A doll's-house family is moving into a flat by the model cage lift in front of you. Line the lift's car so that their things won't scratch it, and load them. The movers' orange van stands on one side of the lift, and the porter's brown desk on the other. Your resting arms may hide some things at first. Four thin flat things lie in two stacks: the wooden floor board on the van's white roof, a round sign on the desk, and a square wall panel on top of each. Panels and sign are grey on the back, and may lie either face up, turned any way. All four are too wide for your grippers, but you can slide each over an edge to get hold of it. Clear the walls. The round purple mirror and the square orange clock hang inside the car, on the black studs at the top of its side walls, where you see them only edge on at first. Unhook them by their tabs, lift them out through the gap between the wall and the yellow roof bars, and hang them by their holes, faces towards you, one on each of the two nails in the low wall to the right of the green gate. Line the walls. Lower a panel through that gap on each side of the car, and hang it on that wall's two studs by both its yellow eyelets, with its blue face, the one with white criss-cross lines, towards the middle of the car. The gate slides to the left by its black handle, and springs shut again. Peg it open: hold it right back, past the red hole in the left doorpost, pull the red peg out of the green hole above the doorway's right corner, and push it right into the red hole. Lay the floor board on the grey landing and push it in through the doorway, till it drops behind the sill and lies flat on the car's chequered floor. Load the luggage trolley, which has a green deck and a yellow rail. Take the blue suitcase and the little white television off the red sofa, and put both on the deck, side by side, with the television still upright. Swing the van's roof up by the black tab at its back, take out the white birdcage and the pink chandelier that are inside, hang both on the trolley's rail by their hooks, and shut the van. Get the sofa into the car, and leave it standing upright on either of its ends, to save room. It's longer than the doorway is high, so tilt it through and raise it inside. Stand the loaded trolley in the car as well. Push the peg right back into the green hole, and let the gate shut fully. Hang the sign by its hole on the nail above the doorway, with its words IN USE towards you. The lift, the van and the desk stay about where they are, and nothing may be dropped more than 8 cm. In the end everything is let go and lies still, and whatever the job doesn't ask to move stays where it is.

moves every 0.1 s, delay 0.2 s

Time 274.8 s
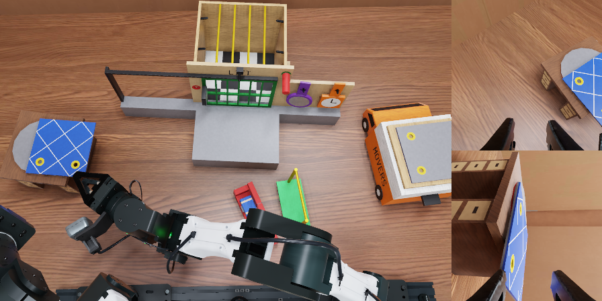C571 R424687301417511555492401508035 L404650274441565547562500578021

R502515501500501495500 L502498496
R502514501500501496500 L502498496
R502514501500501496500 L502498496
R502514501500501496500 L502498496
R502514501500501496500 L502498496
R502514501499501496500 L502498496
R502513501499501496500 L502498496
R502513501500501496500 L501498497
R503513501500501496500 L500499498
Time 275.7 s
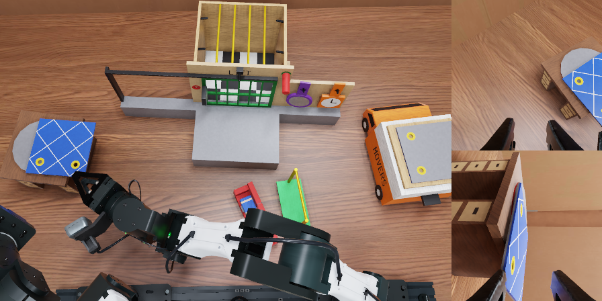C571 R423687301417511555491401508035 L404650274440565547562500578021

R503514501499501496500
R503514501499501496500
R503514501499501496500
R503514501499501496500
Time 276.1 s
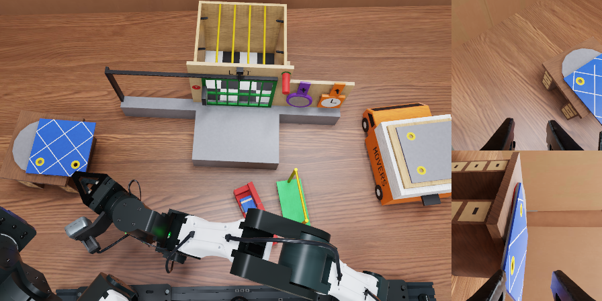C571 R423687301417511555491401508035 L404650273440564547561500579021

R502513501499501496500
R502512501500501497500
R502510500
R502507501
R502506501
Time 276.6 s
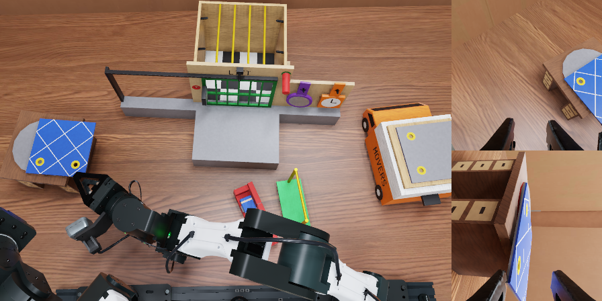C571 R423689301417513555490401508035 L404650273439564547561500579021

R502505501
R502506501
R502506501
R502506501
R502505501
R502505501
R502504501
R503504501
R499506503
R496507504
R493507506500500498500
R492505506
R494502504
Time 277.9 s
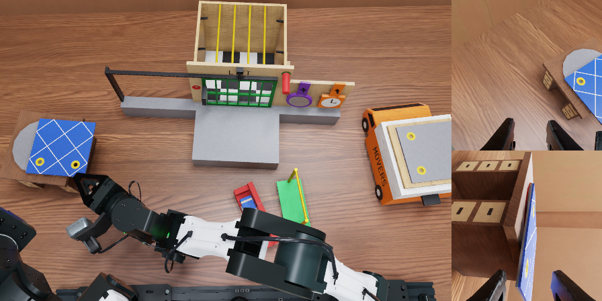C571 R422691301418514555488401508035 L404650273439564547561500579021

R494503504
R494505505501499498500
R495506505
R495506505
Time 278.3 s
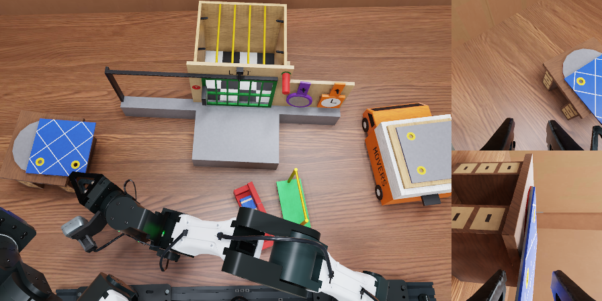C571 R420691302418514555488401508035 L404650273439564547561500579021

R493506505
R493505504500498499500
R496504502
R498503501
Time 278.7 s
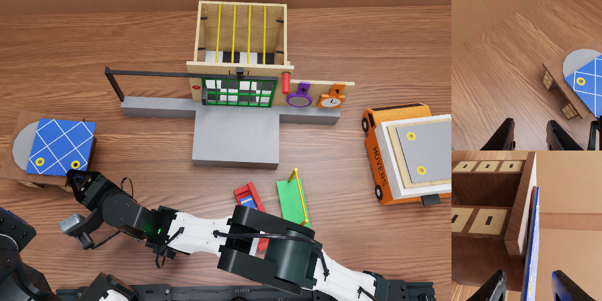C571 R418692303418514555488401507035 L404650273439564547561500579021

R499502501
R499503501
R499503501
R499503501
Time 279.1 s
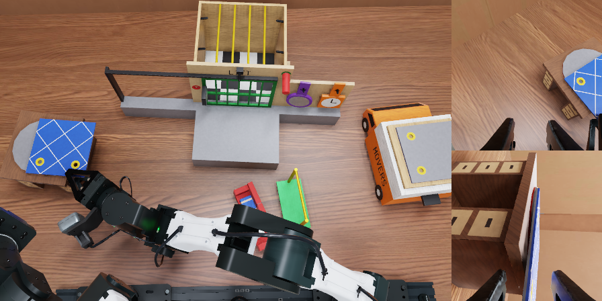C571 R418692304417514555488401507035 L404650273439564547561500579021

R499503501
R499503501
R499502500
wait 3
R500500503500500500485
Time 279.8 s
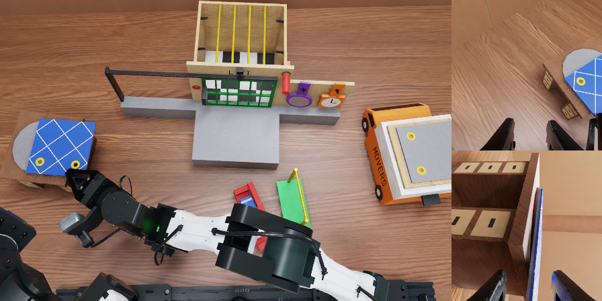C571 R417693304417515554487401507035 L404650273439564547561500579021

R501499505500500500485
R501494505500500500480
R500488504500500500486
R499484501500500500488
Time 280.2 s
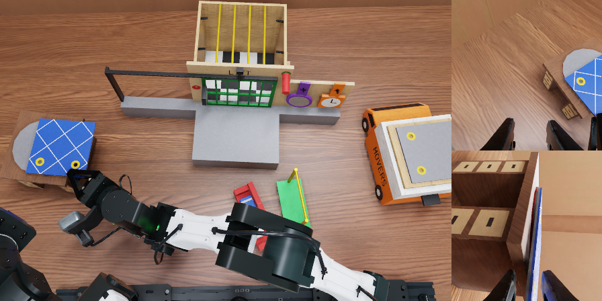C571 R417693305417515554487401507016 L404650273439564547561500579021

R501485500500500500493
R503490499
R503491499
R504477499
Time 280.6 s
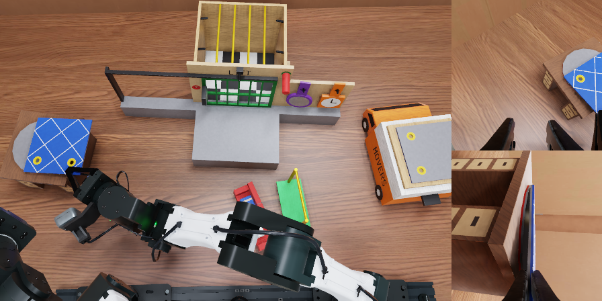C571 R416691306417515554487401507004 L404650273439564547561500579021

R504464499
R511452504497503505496
R516445509496506510496
R516450509496506512497
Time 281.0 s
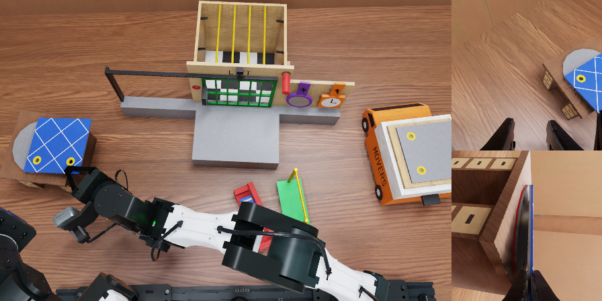C571 R417688306418518554484402507004 L404650273439564547561500579021

R523447513494509515497
R530448516492511518497
R529456515492511516497
R531456517492513517497
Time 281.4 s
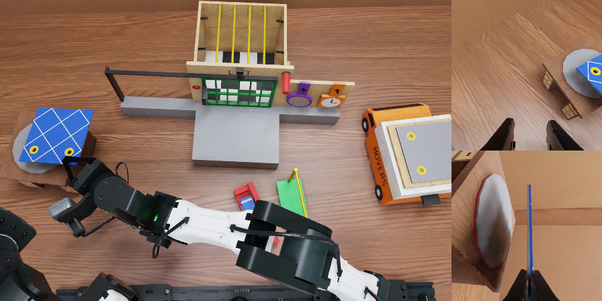C571 R419679308419514556491401512004 L404650273439564547561500579021

R534454518491514519497
R531458514492512517497
R533454517491513519497 L508499507504506500539
R536453518491514520497 L516498514507511501539
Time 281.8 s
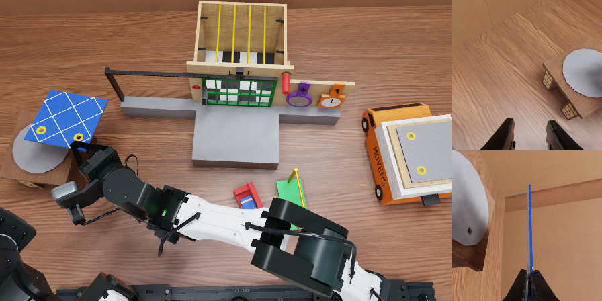C571 R426671314424510564505402520004 L404650273439564547561500579021

R533458514492512517497 L517499515507512501518
R535458515491513518497 L519504519508515500500
R536457516491514519497 L520507522509517499500
R533463513492512517497 L519507520507516498500
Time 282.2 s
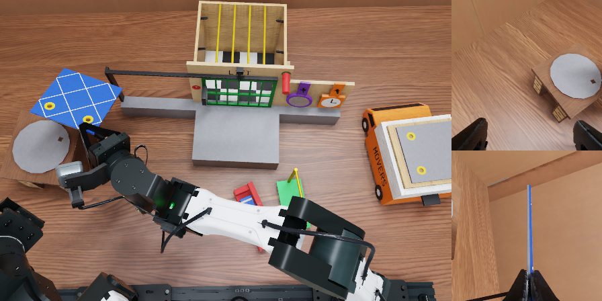C571 R432662319430504571521406526004 L408647275441559555566497575060

R536460515491513518497 L522506521507518499500
R538457516491514519497 L523506524508520499500
R534459513493513518497 L521506520507517499500
R536453515493514521497 L523506521507518499500
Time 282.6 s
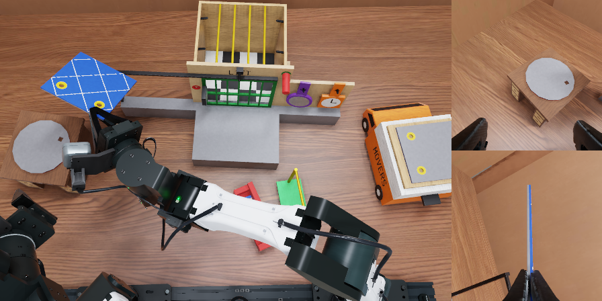C571 R439656324438504578534411531004 L413647280449553568576491564060

R538450517492515523497 L526505523509520500500
R532452513494512521497 L521506518507516500500
R536447515494514524497 L523507519507517499500
R539447515493515525497 L525506522509519499500
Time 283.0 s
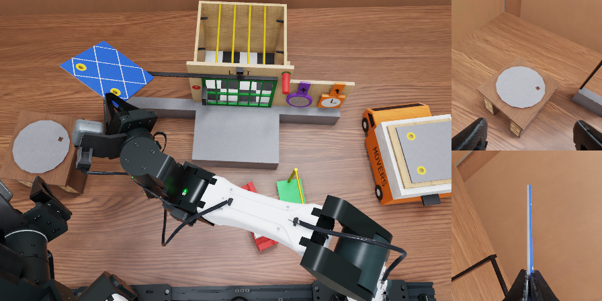C571 R446652330447506585547418534004 L420646285461544580586487549060

R543449518492517528497 L529506525510522499500
R546449520493518530497 L532507524510523498500
R547452520493519531497 L533508524510523498500
R547456519492519530497 L533508524510523498500
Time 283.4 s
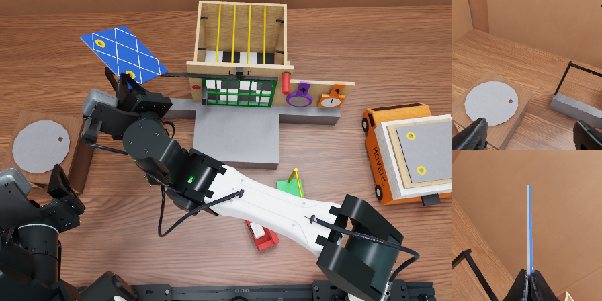C571 R454646337459508591562430534004 L426645292475533591594486531060

R546457518492519531497 L533508523509523497500
R546456517493519532497 L533509522508523497500
R546455517494519532497 L533510522508523498500
R546456516495519532497 L533512523508523498500
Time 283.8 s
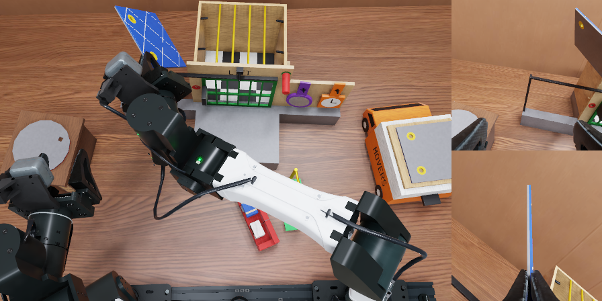C571 R465642345474513596579446529004 L436644300497519598599486506060

R546457516496519532497 L532514523506524498500
R544460516496519532497 L531517523505524497500
R542464517495519531497 L532516522505524498500
R539468517496519530497 L533518521504523498500
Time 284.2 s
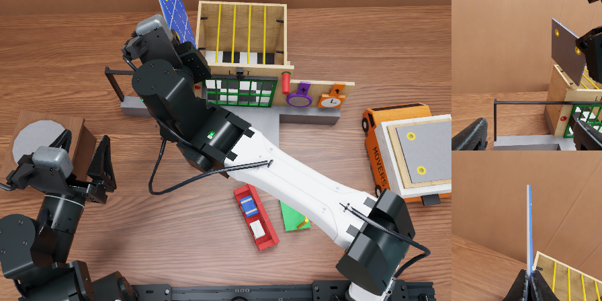C571 R476636352488521597592466518004 L445642307519503598598491481060

R526479513498515524497 L524518514500517498500
R518492509499512518497 L522519512499516498500
R513499506499509514497 L521514511502515499500
R512499505500508511497 L522515511501516499500
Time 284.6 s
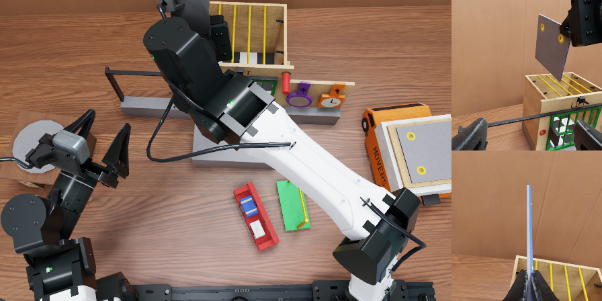C571 R487629358499526596599488505004 L452642313539494592592495461060

R512495504501507509497 L516518507498512498500
R509494502502505507497 L514516505498510499500
R506495500502504505497 L513515505499509499500
R505497499502503504497 L513513505499509499500
